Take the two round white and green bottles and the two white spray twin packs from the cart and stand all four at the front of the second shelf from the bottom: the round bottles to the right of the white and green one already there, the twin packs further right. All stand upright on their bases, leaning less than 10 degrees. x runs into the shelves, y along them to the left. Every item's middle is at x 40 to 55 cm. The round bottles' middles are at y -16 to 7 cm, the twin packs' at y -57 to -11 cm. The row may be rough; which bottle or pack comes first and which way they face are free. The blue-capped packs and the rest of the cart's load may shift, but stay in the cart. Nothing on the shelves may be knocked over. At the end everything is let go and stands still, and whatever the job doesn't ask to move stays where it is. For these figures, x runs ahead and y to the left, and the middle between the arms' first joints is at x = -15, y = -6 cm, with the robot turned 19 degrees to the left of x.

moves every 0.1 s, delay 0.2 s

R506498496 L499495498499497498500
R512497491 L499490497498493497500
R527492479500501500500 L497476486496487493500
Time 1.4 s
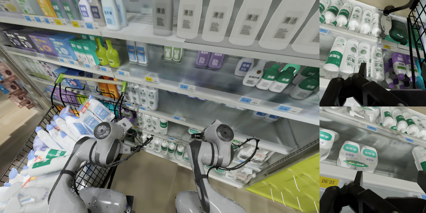C547 R566692359502589546400501503089e548645211 L446690362503588547400501504089e422645214

R542487467 L495464475494481490500
R557482454499502500500 L489448459493476485500
R565477446 L483438447493472483500
R568475441499502499500 L472433442493470480500
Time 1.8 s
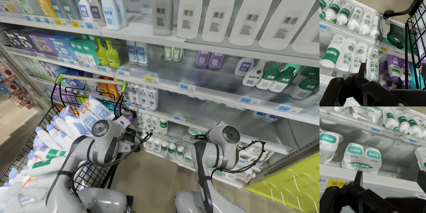C547 R573691355502589545400500505089e546647209 L444685359502590543401507492089e423646213

R568475440 L464433441492468479500
R567476439499501499500 L453439446491467478500
R566477438498501500500 L446444452490466478500
R564479436 L438454461489466478500
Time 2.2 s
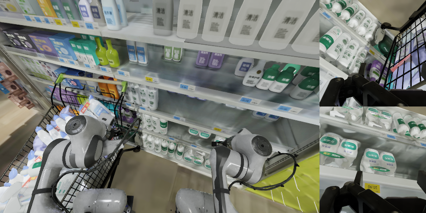C547 R593685340504589545400500509089e541654204 L434667343506592538410521461089e429652208

R563480434498501500500 L432461467489466478500
R559482431498501500500 L425471472488467479500
R557484428497501500500 L419479476487468480500
R552486424497501500500 L415488477486469482500
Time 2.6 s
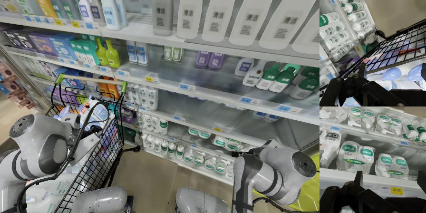C547 R612679322505589545401500512089e538657203 L415655330514593534435535432089e436652209

R549488422497501500500 L413495478485469483500
R544490419497501500500 L414503477486470484500
R541491418497501500500 L415508476486471484500
R536493422 L418515474487472484493
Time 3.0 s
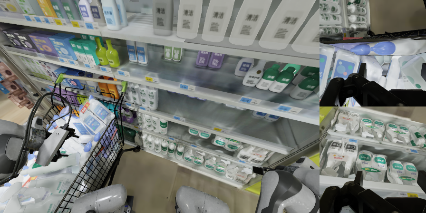C547 R628676301506590543401500515089e537658202 L390653323522592531467537413089e437644216

R532494427497501500500 L421519472487473484493
R527495438 L431522474488476486500
R523495447 L439523475489478487500
R517496460 L454522480490480488500
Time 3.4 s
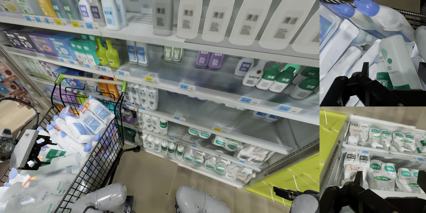C547 R639674279508590542402500518089e536660201 L366659315529591530499531405082e434635225

R513497469498499501500 L464520484491482489500
R509498481 L478514490493485492500
R506498488497499501500 L488509496494488493500
R504499492497498500500 L494501500497492496500
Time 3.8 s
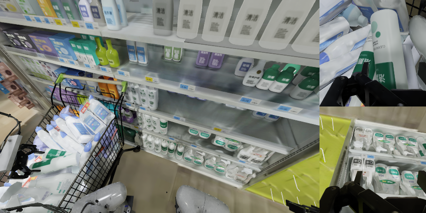C547 R644674268508590542402500520089e536661201 L353668309535589528521522405082e430630232

R504499493497498500500 L497497502499495498500
R503499493497498500500 L498495502500497499500
R503499493497498500500 L498493502
R503498495 L498493502
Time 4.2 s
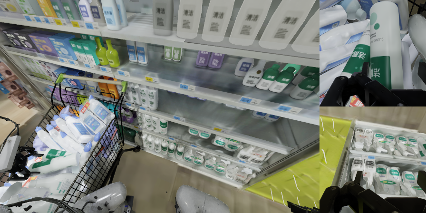C547 R644674267508591542402500520089e536660201 L351671308536589526528517405082e429628235

R502499497 L498493502
R502499500 L499494502
L500496502
L500498501
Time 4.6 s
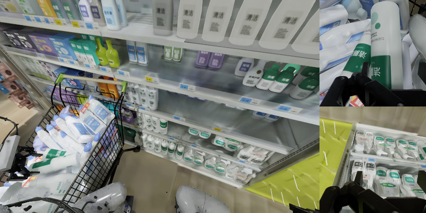C547 R645673266508592539402500519089e537659202 L350670308536589527529517406082e429628235

hold
hold
hold
hold
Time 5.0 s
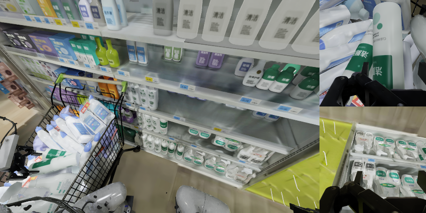C547 R645673266507592539402500518089e538659202 L350669309536589528530517406082e429628236

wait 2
L504506501
L507512503
L514526508
L520539512
L522547516
L523548517
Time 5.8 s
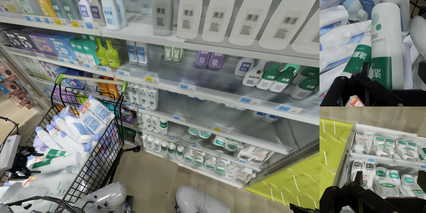C547 R645673266507592539402500518089e538659202 L351672309538589527530516406082e429628236

L521542515502499503500
L518535512502499503500
L515528508502499504500
L512522507502499504500
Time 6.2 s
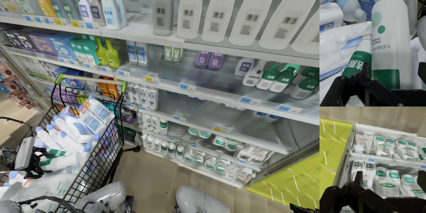C547 R645673266507592539402500518089e538659202 L356684313540588526530514406082e431629234

L509515505502499504500
L507511503502499504500
L505508502502499504460
L504506502501499504460
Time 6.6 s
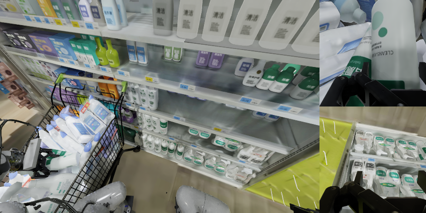C547 R645673266507591540402500518089e538659202 L359689315540588526530515406082e432630233

L504506502501499504460
L504506502501499504460
L504506502500500504460
L503506501500500503460
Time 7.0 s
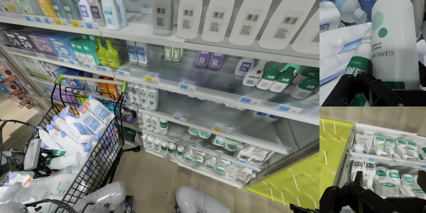C547 R645673266507591540402500518089e538659202 L359689315539588528530516406069e433630232

L503506501
L502506500
L501506500
L501506500
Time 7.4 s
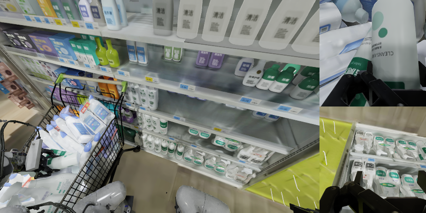C547 R645673266507592540402500518089e538659202 L359689316536588529531518407069e435632231

L499499499
L497493499
L494477498498501502490
L491461497497501504490
L491445497496501508490
L491431496494501512490
L493431495494501513490
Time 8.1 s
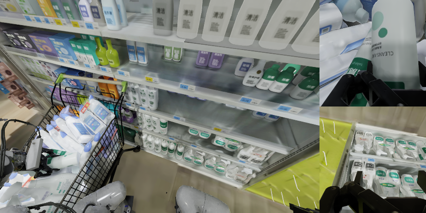C547 R645673266507592540402500518089e538659202 L359687316534589529530518406069e436632231

L495436495494500513490
L496449494496500510490
L496460493496500507490
L496472493497500504490
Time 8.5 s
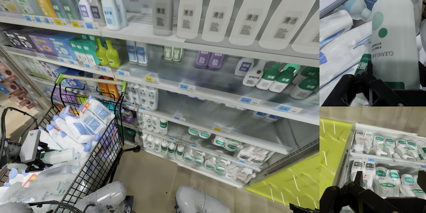C547 R645673266507592540402500518089e538659202 L358672316523594524528518406069e437631231

L496479493
L496483494
L496484494
L496484494
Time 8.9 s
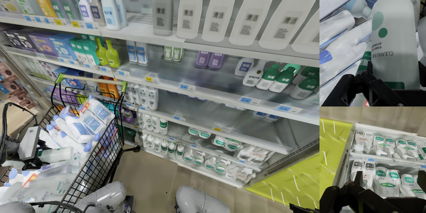C547 R645673266507592540402500518089e538659202 L358668316518596523527517405069e438632231

L496484495
L496484496
L495487499
L496492501
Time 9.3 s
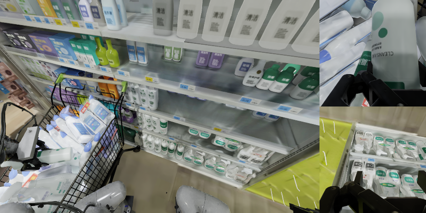C547 R645673266507592540402500518089e538659202 L358666315518596522527517405069e438632231

L497497502
L498500502
L500502502
hold
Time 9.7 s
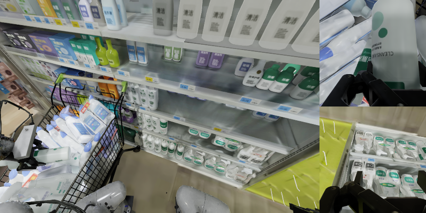C547 R645673266507592540402500518089e538659202 L357663314517596521527516405069e437631232

hold
hold
hold
hold
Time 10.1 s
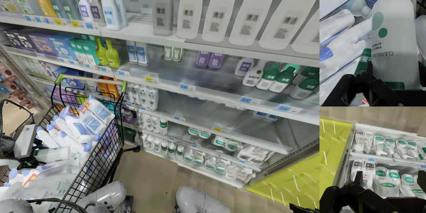C547 R645673266507592540402500518089e538659202 L357664315518596521527515405069e437630233

L503493501501501500490
L504486503501502501490
L510468510500505502490
L516454517499507502490
L525440527497509503490
L531432536495509504490
L537431546494509504490
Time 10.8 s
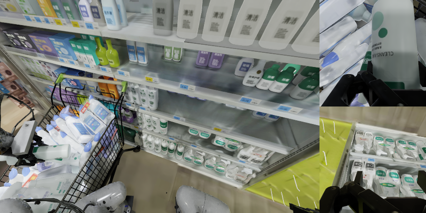C547 R645673266507592540402500518089e538659202 L360655316516597519522516404069e435630234

L541433553494509504490
L545440557493508504490
L546445560493507504490
L549452562493506505490
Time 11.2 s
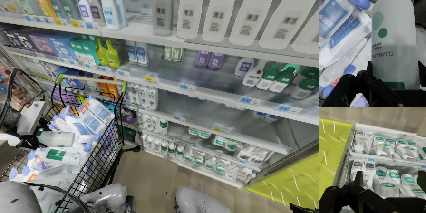C547 R645673266507592540402500518089e538659202 L373636326511599513510512401069e432626241

L551457564493506506490
L553463566494506507490
L554468568494506509490
L554476569495506511490
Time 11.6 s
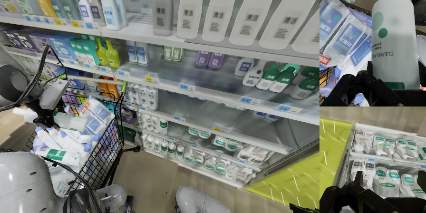C547 R645673266507592540402500518089e538659202 L390621342503600506501506400069e429621255

L553481570495507513490
L552490570497508516490
L553496571498508517490
L554506570500510519490
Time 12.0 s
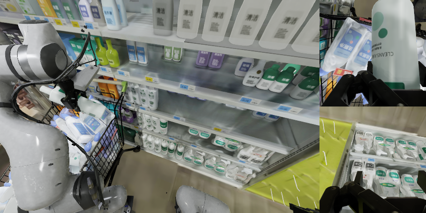C547 R645673266507592540402500518089e538659202 L410614359491600502491501400069e428619270

L555513569501512520490
L555524566503515522490
L555532565506518524490
L553544558508522525490
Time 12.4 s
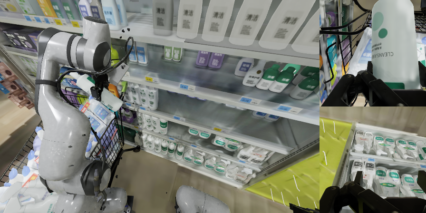C547 R645673266507592540402500518089e538659202 L429615375471596503479497402069e431619284

L550555549509524526490
L546565536510527527490
L541571525511528527490
L535576513512529526490
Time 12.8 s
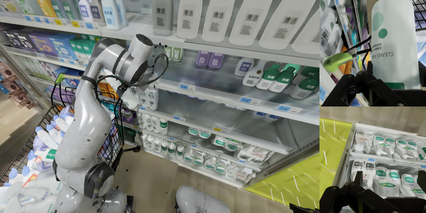C547 R645673266507592540402500518089e538659202 L450625392453586520458498409069e435620285

L531579504512530525490
L527581497513531522490
L525582493513531520490
L525581489513531517490
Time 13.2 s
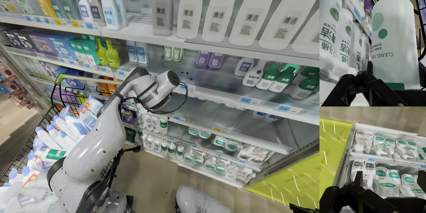C547 R645673266507592540402500518089e538659202 L469645398447571546432496427069e435619273

L525581487513530515490
L527580485512530512490
L529579484512530510490
L531578484511529508490
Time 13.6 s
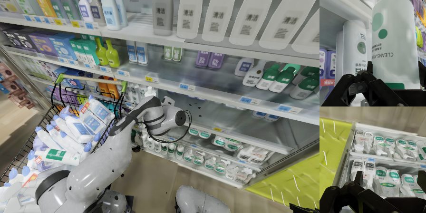C547 R645673266507592540402500518089e538659202 L485667397457556571412493452069e434620261

L532577484511528506490
L531574486510526505490
L530571488509524503490
L530571492508522502490
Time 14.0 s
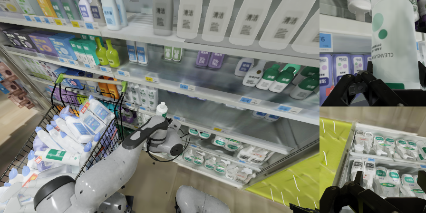C547 R645673266507592540402500518089e538659202 L501687393480542588402491482069e435621258

L531571495507521501490
L533574500507519501490
L533575503508516502490
L528572510509511502490
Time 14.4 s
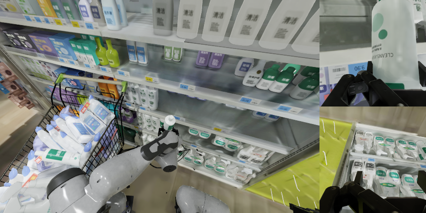C547 R645673266507592540402500518089e538659202 L515705388504529596401489507069e439621265

L523571516509507503490
L514570526508504500490
L509569533507502498490
L506567537505500497490
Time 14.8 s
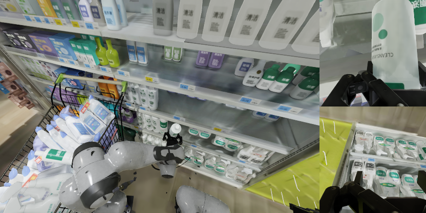C547 R645673266507592540402500518089e538659202 L526720390517515597403484520069e443623289

L503564539504499498490
L503558537503498499490
L503551534502499499490
L503545528
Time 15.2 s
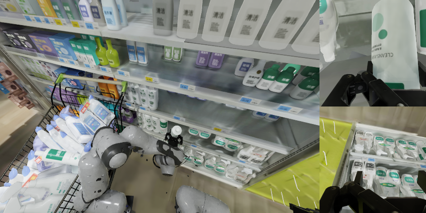C547 R645673266507592540402500518089e538659202 L530735400521506598403485521069e446635317

L501542524
L498539519496498500490
L495538516492498500490
L493532515486498500490
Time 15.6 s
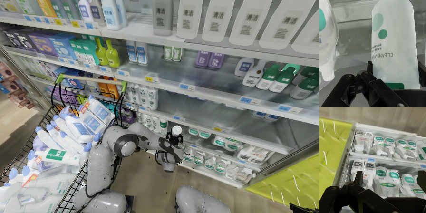C547 R645673266507592540402500518089e538659202 L533746408520504598403487521069e449646330

L492527515481498500490
L489521517476497500490e484489496
L485517517474496501490e480486495
L484511515473497502490
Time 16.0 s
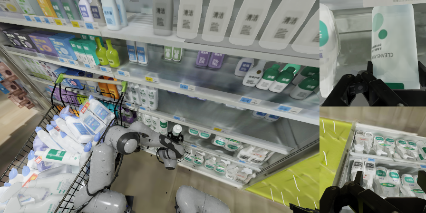C547 R645673266507592540402500518089e538659202 L535754414520513597403491521069e449650334

L485507513473498502490
L485508508477499502490
L486511504480499502490
L487516498485500502490
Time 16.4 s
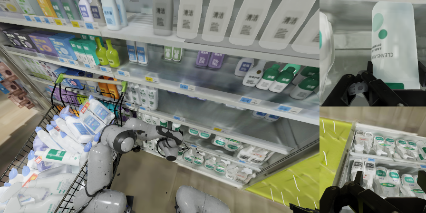C547 R645673266507592540402500518089e538659202 L534756421517535592402497519069e445649334

L489518494489500502490
L490517491492500502490
L491516491493500503490
L491515491493500503490
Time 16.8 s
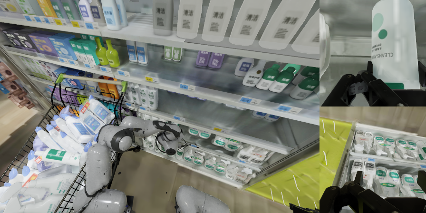C547 R645673266507592540402500518089e538659202 L533757423517544588402500519069e442648334

L491513492494500502490
L491511492494500502490
L491511492494501502490
L491509493495500502490
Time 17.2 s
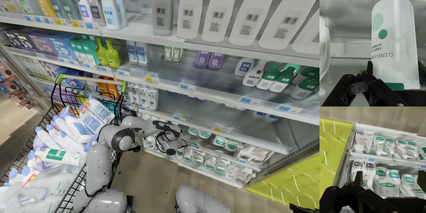C547 R645673266507592540402500518089e538659202 L533758423517545588402500519069e442649335

L492506495497500502490
L493504496
L495504496
L495504495
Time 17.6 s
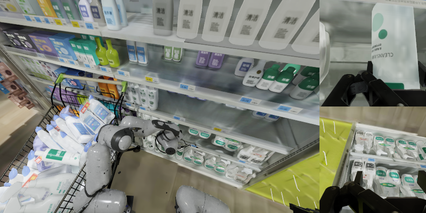C547 R645673266507592540402500518089e538659202 L532760422516549586402499519069e441649335

L496504496
L496504496
L496504496
L496504496499500500520
L496504496499500500520
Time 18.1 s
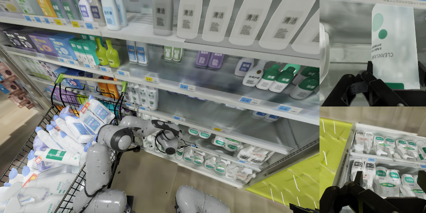C547 R645673266507592540402500518089e538659202 L532760422516549586402499519069e441649335

L497504496499500500520
L499501499500500500513
L502496502
L504494504
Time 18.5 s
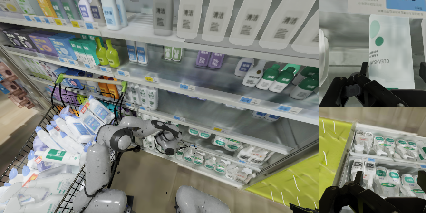C547 R645673266507592540402500518089e538659202 L530762420516550585402498519087e441649335

L504494504
L504496503
L504498502
L504500501
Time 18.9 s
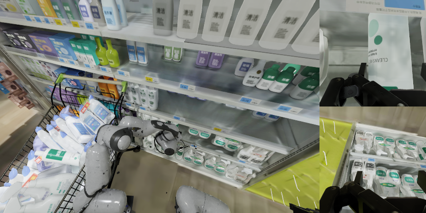C547 R645673266507592540402500518089e538659202 L530761421516550585402498519089e441648335

L504501501
L503501501
L501500494
L498499487
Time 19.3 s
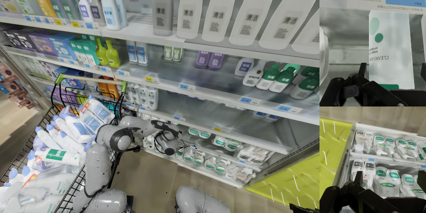C547 R645673266507592540402500518089e538659202 L530761421516549585402498520089e441648334

L494494473
L490489459
L484478448
L479468443501497500500
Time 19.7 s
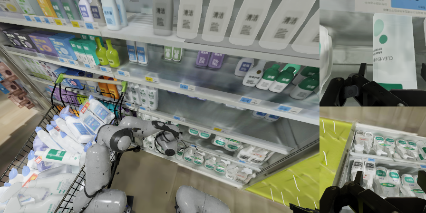C547 R645673266507592540402500518089e538659202 L532761418517550585402500520089e441647333

L466457448500491500500
L455451455499486499500
L439444462499482499500
L429441465499480498500
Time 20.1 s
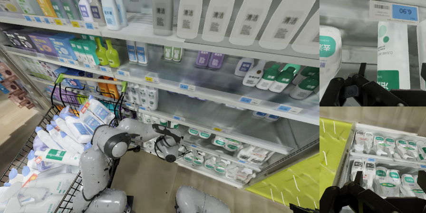C547 R645673266507592540402500518089e538659202 L530754403515553583401502516089e441637322

L421440467499480498500
L417439469501481498500
L415438470502482499500
L415437470503483499500
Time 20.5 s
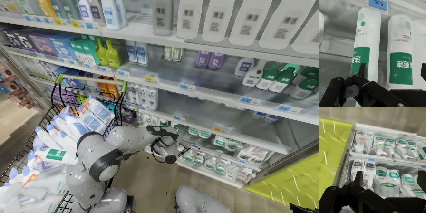C547 R645673266507592540402500518089e538659202 L515739394501558582400507496089e439624298

L416435471503483499500
L418434469503484498500
L423435465502485497500
L427438462501487496500
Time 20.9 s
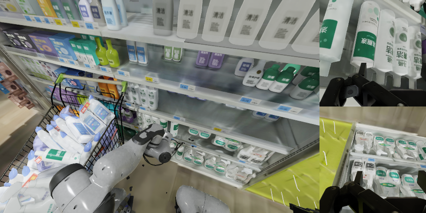C547 R645673266507592540402500518089e538659202 L494722387488560579404512476089e439621263

L430442459499487495500
L431445458498487495500
L434448455496488495500
L436449454495488495500
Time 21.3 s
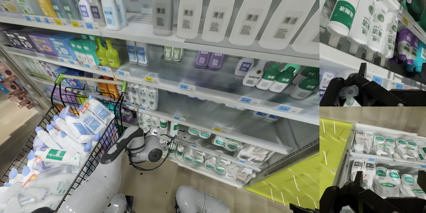C547 R645673266507592540402500518089e538659202 L476701379481561577410521461089e426628237

L437450453493489494500
L438451453492489493500
L438452453491490492500e467550462
L439451454490490492500e479544468
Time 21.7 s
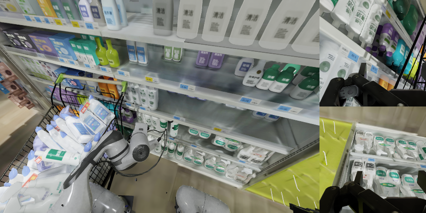C547 R645673266507592540402500518089e538659202 L459683368477566572419528449089e408640222

L437453455489490492500
L435454457488489491500
L432458460487489491500
L429460461487489491500
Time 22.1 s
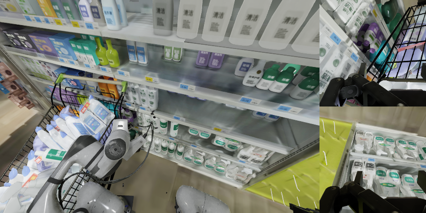C547 R645673266507592540402500518089e538659202 L442667355479574564430535438089e399653212

L426465463486489491500
L424468465485489491500
L421473467484489490500e522486501
L420477469483489490500e523478506
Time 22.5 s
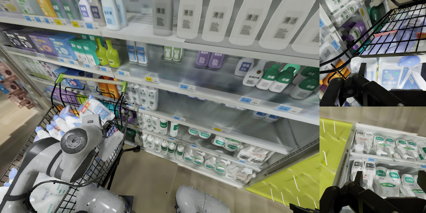C547 R645673266507592540402500518089e538659202 L422655343483582555443537427089e398659209

L418484472483488490500
L417488476482487491500
L417496480481487491495
L415502483480487491495
